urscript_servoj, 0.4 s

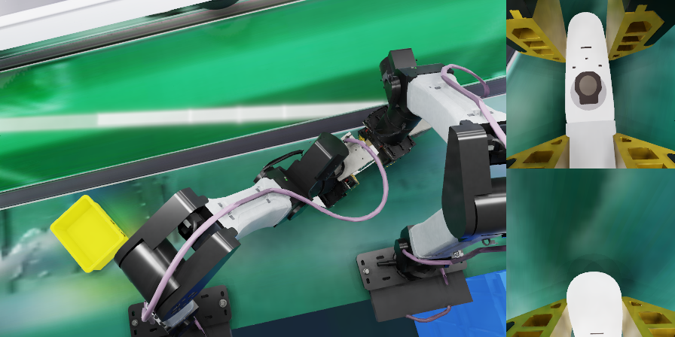R joints -6 94 50 -53 -10 63, 228 -225 27, -10 19 -98, -94 -35 3, 31. L joints -60 106 50 6 8 7, 200 -153 30, 21 -62 -76, -94 -35 3, 25. Camera -4 7 877, 29 2 -96, -21 -97 -9
servoj([-0.1107, 1.6397, 0.8695, -0.9251, -0.1780, 1.1012]) # right
rq_move(172) # right
servoj([-1.0388, 1.8453, 0.8687, 0.1079, 0.1355, 0.1152]) # left
rq_move(187) # left

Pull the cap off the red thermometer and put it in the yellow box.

servoj([-0.0428, 1.7734, 1.0510, -1.1875, -0.3724, 1.3047]) # right
rq_move(255) # right
servoj([-0.8363, 1.7934, 1.1408, -0.5702, 0.4248, 0.4004]) # left
rq_move(255) # left
